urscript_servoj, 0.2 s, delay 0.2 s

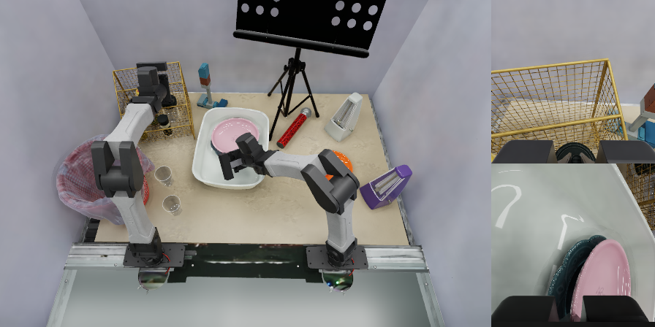R joints 44 113 67 3 -2 -72, 389 20 48, 50 53 -69, 69 24 68, 1. L joints 0 112 92 -10 -2 -2, 561 307 183, 87 4 -49, 4 -100 0, 9. Camera -169 -5 954, 49 1 -87, 1 -100 0
servoj([0.7675, 1.9807, 1.1725, 0.0467, -0.0305, -1.2546]) # right
rq_move(250) # right
servoj([-0.0058, 1.9489, 1.6100, -0.1700, -0.0389, -0.0304]) # left
rq_move(223) # left

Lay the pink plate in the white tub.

servoj([0.7698, 1.9873, 1.1667, 0.0464, -0.0449, -1.2566]) # right
rq_move(255) # right
servoj([-0.0059, 1.9460, 1.5840, -0.1698, -0.0469, -0.0336]) # left
rq_move(255) # left
